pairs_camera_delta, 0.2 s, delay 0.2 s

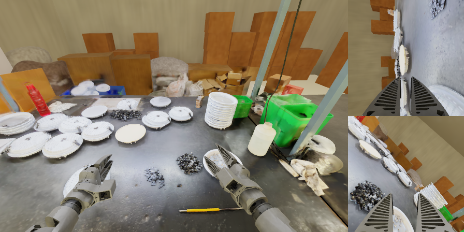R 165 157 596, -27 -38 88, 63 -76 -14, 63. L -300 202 650, 1 -29 96, 1 96 29, 26. Base. Camera 586, -1 -84 -54

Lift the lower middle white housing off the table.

R: position x=-33 y=-10 z=+25 rotation rx=+5.6 ry=-0.1 rz=-13.7 grip=-14 | L: position x=+27 y=-29 z=+44 rotation rx=+1.7 ry=-1.8 rz=-1.3 grip=+1 | base forward=+0 left=+0 turn_left=+0.0
